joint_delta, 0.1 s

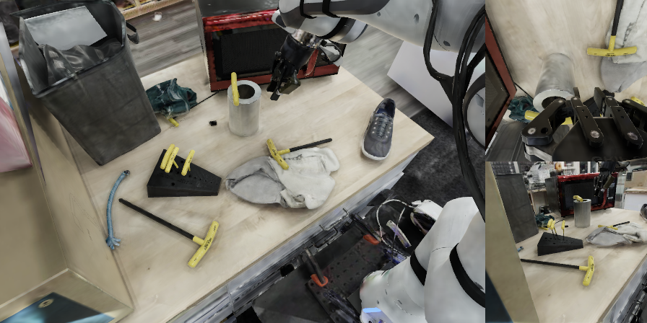R joints 27 4 -40 -118 29 120 -98, 570 -39 184, 11 35 -93, -94 34 2, 31. Camera 110 383 760, 46 -31 -83, -57 -82 0

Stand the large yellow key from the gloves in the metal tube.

R541457515451318533646499
